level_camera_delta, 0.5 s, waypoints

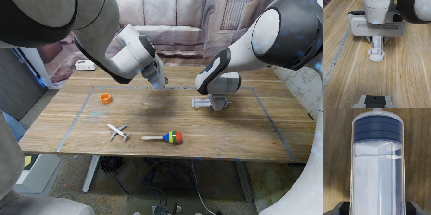R 267 608 605, 0 100 0, 6 0 -100, 47. L 13 440 589, 57 82 3, 6 0 -100, 0. Camera 637, -1 73 68, 100 1 0

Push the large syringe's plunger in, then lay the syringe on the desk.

R498503498499500500530
